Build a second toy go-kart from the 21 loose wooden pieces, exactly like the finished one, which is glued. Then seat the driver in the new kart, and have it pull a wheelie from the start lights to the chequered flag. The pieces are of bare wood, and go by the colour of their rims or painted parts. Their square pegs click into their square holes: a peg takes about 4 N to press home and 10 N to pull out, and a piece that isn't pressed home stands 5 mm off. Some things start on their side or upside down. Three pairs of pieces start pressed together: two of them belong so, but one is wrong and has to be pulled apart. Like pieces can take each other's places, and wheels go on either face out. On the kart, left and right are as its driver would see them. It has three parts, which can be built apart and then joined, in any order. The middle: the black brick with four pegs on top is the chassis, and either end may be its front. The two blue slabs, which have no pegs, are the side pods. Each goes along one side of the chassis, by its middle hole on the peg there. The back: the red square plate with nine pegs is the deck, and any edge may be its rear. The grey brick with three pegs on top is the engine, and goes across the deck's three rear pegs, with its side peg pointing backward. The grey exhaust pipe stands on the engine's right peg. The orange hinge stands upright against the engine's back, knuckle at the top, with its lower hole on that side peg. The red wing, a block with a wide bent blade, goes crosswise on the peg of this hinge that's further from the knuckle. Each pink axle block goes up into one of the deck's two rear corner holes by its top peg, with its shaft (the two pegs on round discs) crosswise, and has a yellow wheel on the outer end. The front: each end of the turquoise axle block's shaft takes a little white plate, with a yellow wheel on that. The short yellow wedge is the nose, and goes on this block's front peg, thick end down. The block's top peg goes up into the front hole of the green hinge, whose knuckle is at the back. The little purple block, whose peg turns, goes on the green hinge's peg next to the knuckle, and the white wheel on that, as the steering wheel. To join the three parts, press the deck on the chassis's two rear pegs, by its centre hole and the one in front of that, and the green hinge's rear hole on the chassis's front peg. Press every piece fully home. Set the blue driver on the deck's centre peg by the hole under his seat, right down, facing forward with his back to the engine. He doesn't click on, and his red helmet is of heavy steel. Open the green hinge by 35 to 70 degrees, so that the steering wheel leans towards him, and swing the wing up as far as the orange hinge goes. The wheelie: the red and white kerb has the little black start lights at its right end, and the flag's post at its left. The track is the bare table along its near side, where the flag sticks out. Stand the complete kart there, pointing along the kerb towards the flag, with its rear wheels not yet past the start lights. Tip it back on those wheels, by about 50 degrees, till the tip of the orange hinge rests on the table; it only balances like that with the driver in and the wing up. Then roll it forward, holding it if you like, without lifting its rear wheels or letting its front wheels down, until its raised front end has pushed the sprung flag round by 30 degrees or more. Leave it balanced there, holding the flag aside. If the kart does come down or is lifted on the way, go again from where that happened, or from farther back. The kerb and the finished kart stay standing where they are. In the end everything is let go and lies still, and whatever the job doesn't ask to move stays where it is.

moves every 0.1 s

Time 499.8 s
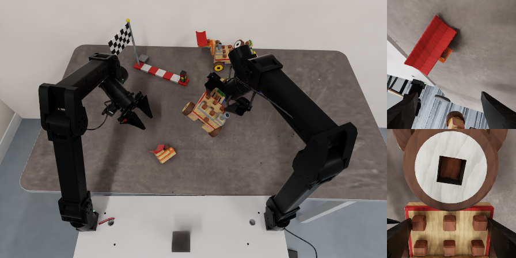C558 R518662378459587526576548457077 L459682369562568461524531592064

R509497505490519506490 L501505495506510499500
R510498505490519506490 L500505495506510499500
R510499504490520506490 L500505494506511499500
R510499503489520505490 L500505494506511499500
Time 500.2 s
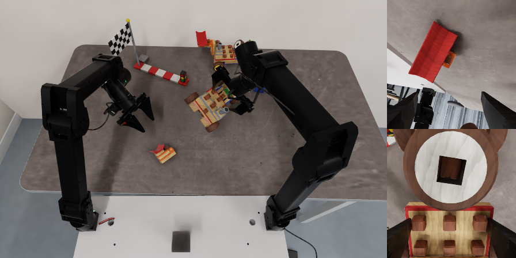C558 R521661381459587526559547435077 L459683367558570458536524590064

R510499502489519506490 L500505494506511499500
R511501501489519506490 L500506494506510499500
R512503501489520505490 L500506495505510498500
R511504500488519505490 L500505496506511498500
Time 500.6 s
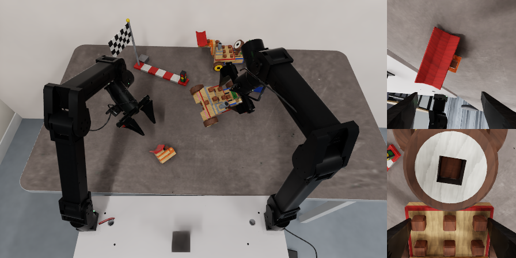C558 R525660383459587526537542417077 L460685364554571456547518586064

R511505499488519505490 L500505495506511498500
R512506497487519505490 L500506495505511498500
R512508496487519505490 L500507495505511498500
R513511493486519504490 L500507494505511498500
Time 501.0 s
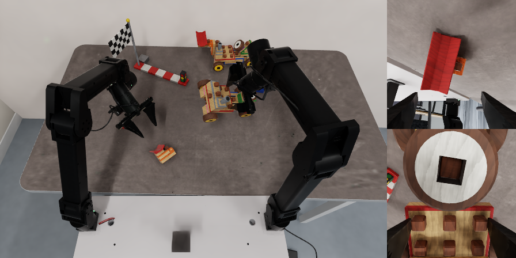C558 R530662384460588524514532406077 L460686362550573453559511580064

R513513491485518504490 L500507494505511498500
R513518487484518504490 L500507495506511498500
R513521484483517503490 L501507496506511498500
R513523481482516502490 L501507496506511498500
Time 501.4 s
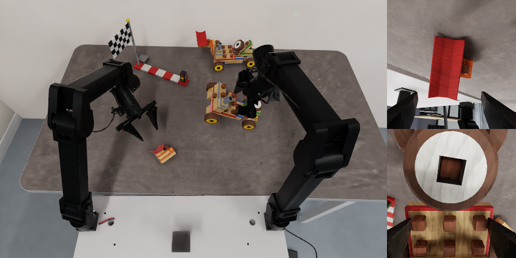C558 R535667381461590518491516402077 L460689360546574451569506572064

R512522480483515502490 L501506496505509498500
R508519481486511502490 L500505498504507499500
R506515482488508501490 L501505498503505499500
R505512483490507501490 L501505498503504499500
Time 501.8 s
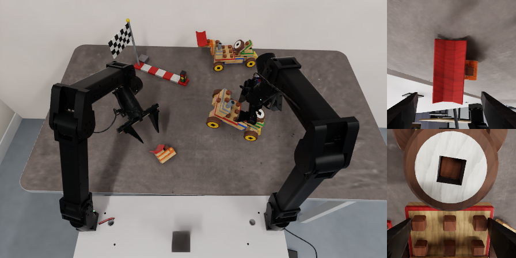C558 R538673377462592512478504402077 L461690358543575449574503567064

R505511483490507501490 L501505498503504499500
R505510485490506501490 L501504499503503499500
R503508487492505501490 L501503500502503499500
R502508486492504501490 L502504500
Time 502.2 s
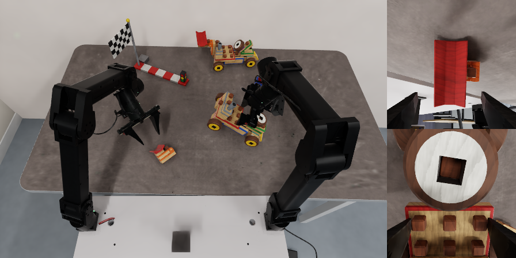C558 R540676375462592509472498404077 L461691357542575449576502565064

R502509486491504501490 L502505499
R503508486492504501490 L503507498
R503508485491504501490 L503507498
R502506486492503501490 L502505499
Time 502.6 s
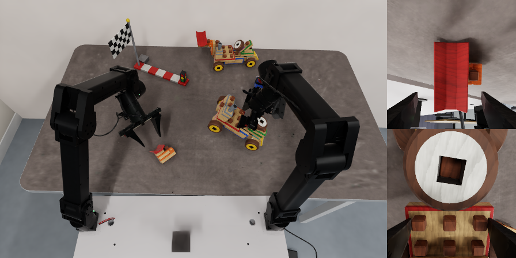C558 R541678373462592507468494406077 L462693356542575448577501564064

R501504489494502501490 L501502501
R500504489494501501490 L501501502
R500503490495501500490
R500503490495501500490
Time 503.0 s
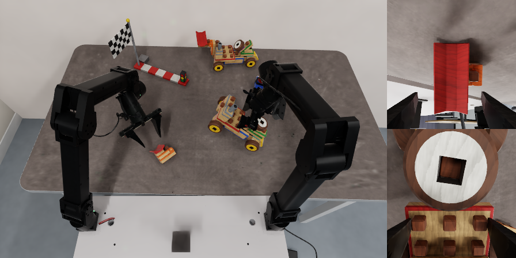C558 R541678373462592506467493406077 L462694356542575448577501564064

R500503490495501500490
R500502492496500500490
R499501494
R499501497
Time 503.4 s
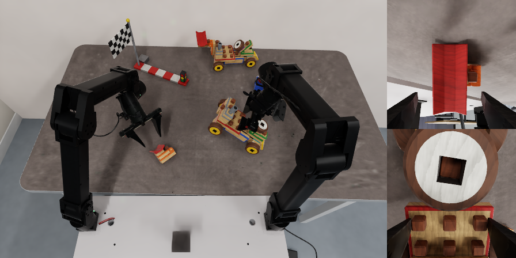C558 R541679371462593503466490406077 L462694356542575449577501564064

hold
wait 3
L503504496
L505508493501499500500
L508513490
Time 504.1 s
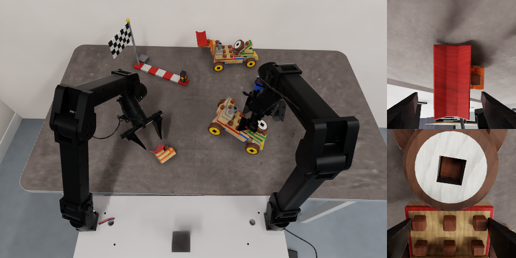C558 R541679371462592503467490406077 L463696354542576449577501564064

L511516490
L510514493
L508510496
L505506498
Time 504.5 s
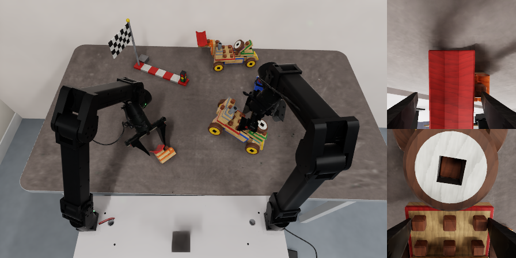C558 R541679371462592503467490406077 L466701351542576450577500564064

L503504498
L502501499500499499460
L502500500500500499460
L502499500500500499460
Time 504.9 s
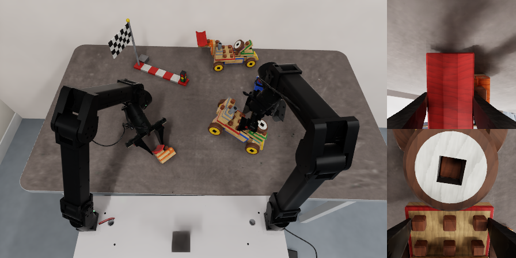C558 R541679371462592503467490406077 L466702351542576450576500565043

L501499500500500499460
L501499500500500499460
L501499500500500499460
L501495500
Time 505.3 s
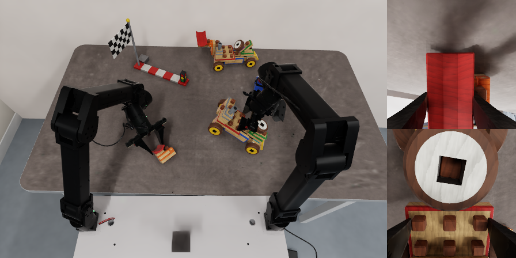C558 R541679371462592503467490406077 L466701351542576450576500565043

L501489500
L501482499
L500477498
L500479498
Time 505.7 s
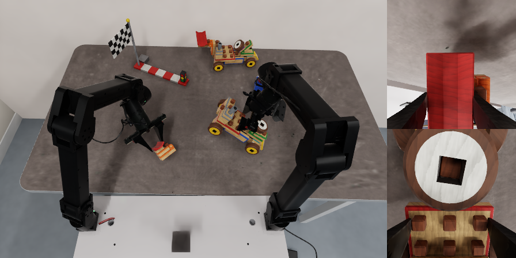C558 R541679371462592503467490406077 L467695351543576451576499565043

L500482498
L500490498
L500495498
L500498498
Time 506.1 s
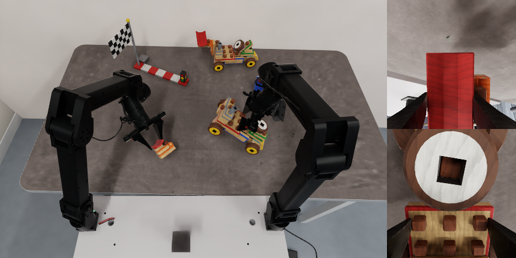C558 R541679371462592503467490406077 L467692351543576451576499565043

hold
hold
hold
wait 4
R497500500 L501501503502499498490
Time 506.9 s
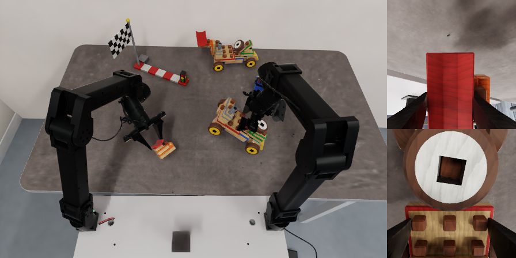C558 R541679371462592503467490406077 L467691351543576451576499565043

R494500500499498500490 L503501506505498496490
R491500499499497499490 L506501511510497493490
R490500500499496499490 L507500515514496491490
R488499500500496499490 L508498518516495489490
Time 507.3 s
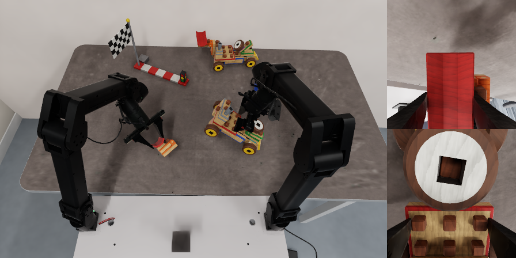C558 R537679370462593500471488405077 L468691353551577461573485566043

R488500500500496498490 L508497520517495488490
R486499500499495498490 L508494520518496487490
R485500500499495497490 L508492520518496487490
R483501498499494497490 L508489519518497487490
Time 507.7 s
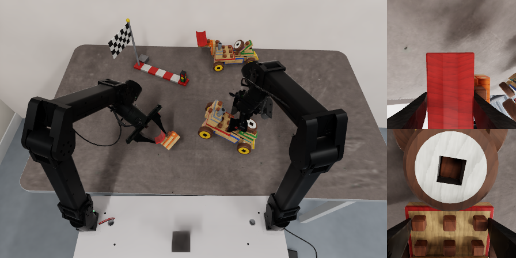C558 R531680370463593496477487404077 L470690358563575478567464565043

R482501496499494497490 L507488518518497487490
R482500496499494497490 L506485517519497487490
R482501496499494497490 L506483516519498487490
R482501495499494497490 L505481515520499487490
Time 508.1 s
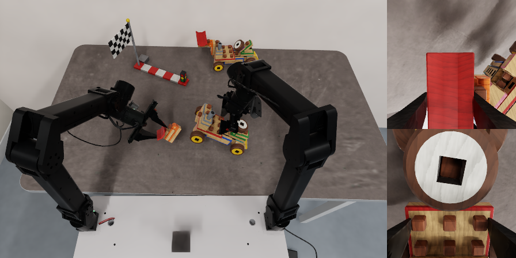C558 R522680367466594491487486402077 L472685362575566497556439556043

R483501495499494496490 L504480514520499486490
R484501494499494496490 L504478512520499487490
R486501495499495496490 L504476510521500487490
R488501495499496497490 L503474507521501487490
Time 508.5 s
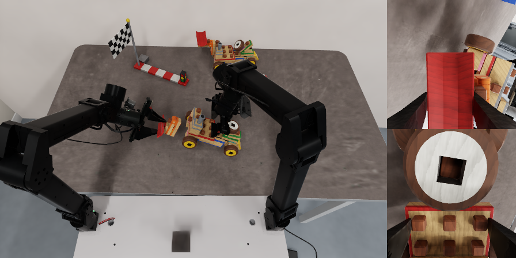C558 R514681365469594486495484401077 L473678363584553511545421541043

R490501496500496497490 L502475506520501488490
R495500497500498497490 L502481506515500492490
R497500498500499497490 L502484504514500493490
R498500499500499498490 L501485502513501494490
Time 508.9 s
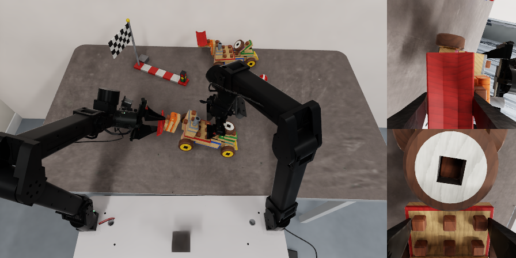C558 R511681363471594485498483401077 L473673363588543518537412528043

R498501499501498498490 L501484503512501494490
R499500499 L501485504511501495490
R499500500 L504489503509500496490
R499500500501499498490 L507492503508500497490
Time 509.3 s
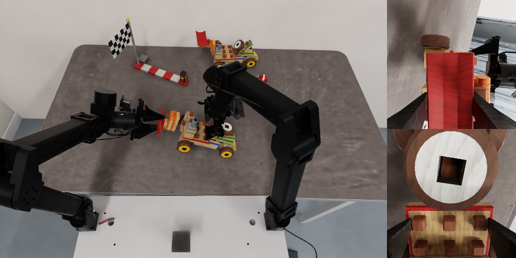C558 R510681362471595484500483401077 L474671362591537520533408521043

R498500500 L509493503507500497490
R499500500500499498490 L507493505507499498490
L503494506506499499490
R502500501 L501495506505499499490
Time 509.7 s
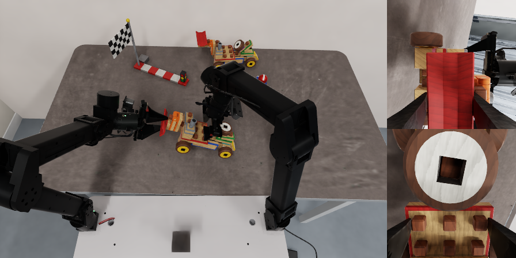C558 R509682362472595484501483401077 L476670362591536520532407518043

R503500501 L500495506504499499490
R502500501 L500495506504499499490
R502500501 L500495505504499499490
L500496504503499500490
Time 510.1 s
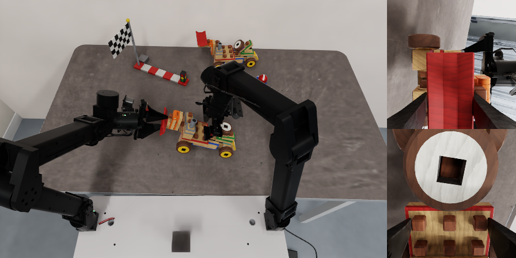C558 R509681362473595484501483401077 L476670362591535521531407516043

L500498503
L500498502
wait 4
L502500500
L503501500500501500490
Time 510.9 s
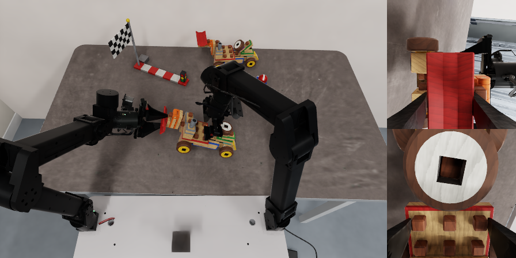C558 R509682362473595484501483401077 L476669363591535522532406516043

L503501500
L503501500
L503501500500502500490
L503501500
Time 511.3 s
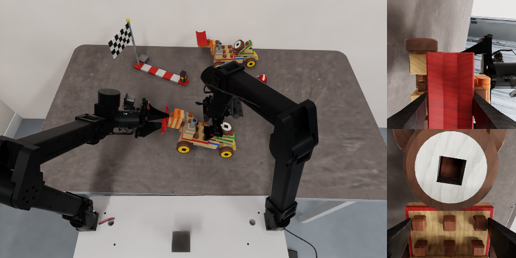C558 R509682362473595484501483401077 L477669364591535522532406515043

L503502498
L504502498
L504502499499502500490
L504502499
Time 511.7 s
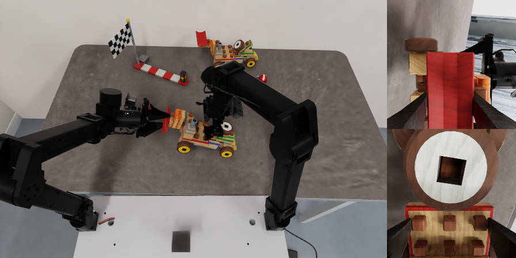C558 R510682362474595484500484401077 L478670364591535521532407515043

L503501498
L502501498
R498499500 L502501498
R498499500 L502501498
L501501498
L501500498
L501500498
L501501498
hold
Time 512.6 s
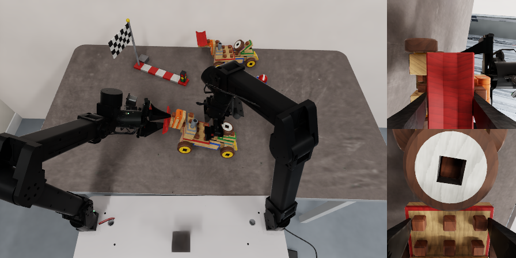C558 R510682362475595483500483401077 L478670364592535520532407515043

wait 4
L498499499
L496499500
L494498500
L494498500
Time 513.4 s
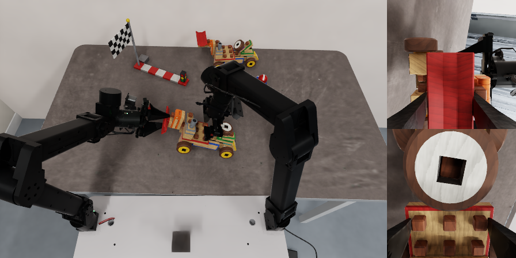C558 R509681362473595483501483402077 L478670363592534519532406515043

L496499500
R503501500 L497499501
R503501500 L498499502
R503501500 L498499502
R503501500 L498499502
R502501500 L498499502
R502501500 L499499502
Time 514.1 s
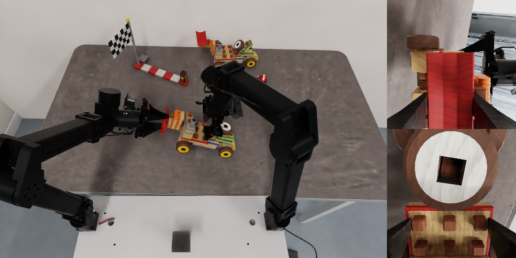C558 R509681362472595484501483401077 L477670363592535519532407515043

R502501500 L499499502
R502501500 L499499501
hold
hold
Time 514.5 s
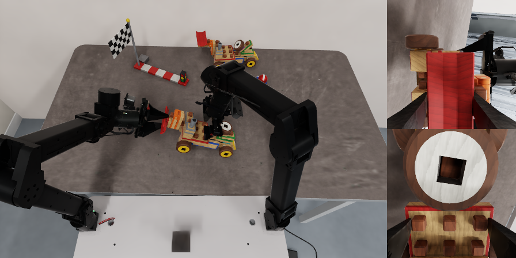C558 R509681362473595484501484401077 L477669363592535519532407515043

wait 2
L500500501
L501499502
L502500502
L502501501
L502502501499500500490
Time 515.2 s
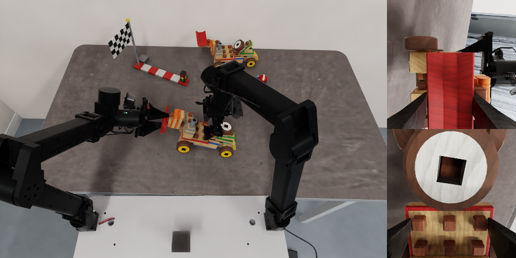C558 R509681362473595484501484401077 L477669364592535519532406515043

L502501501
L503501500499501500490
L503500501
L504501500
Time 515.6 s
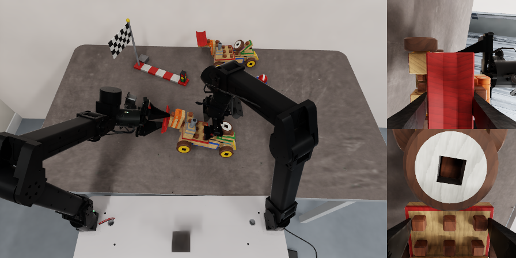C558 R509681362474595484501484401077 L478669364592535518532407515043

L504501499
L503501500
L502501500
R498500500
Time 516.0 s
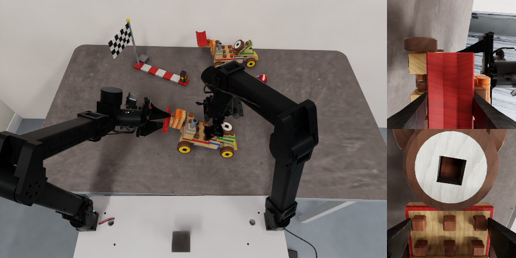C558 R510682362474595484500483401077 L478670364592535518532407515043

R498499500
R498499500
R498499500
R498499500
R498499500
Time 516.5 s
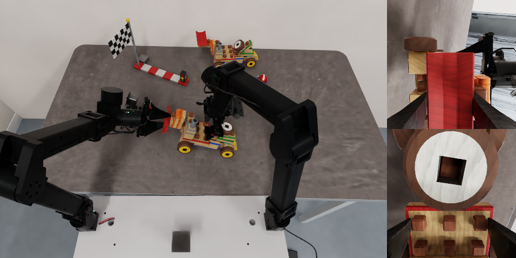C558 R510682362474595484500483401077 L478670364592535518532407515043

R498499499
R498499499
R498499500
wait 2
L498499500
L495499500
L494498500
L494498500
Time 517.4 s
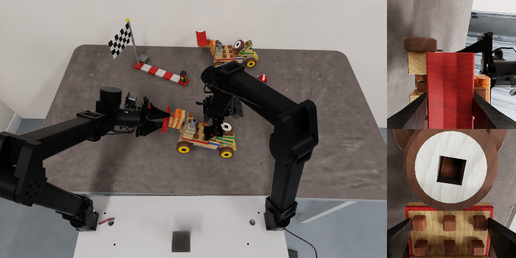C558 R509681362473595483501483401077 L478669364592534518532407515043

L496500501
R502501501 L497500500
R503501501 L498500500
R503501501 L498500500
R502501501 L498500500
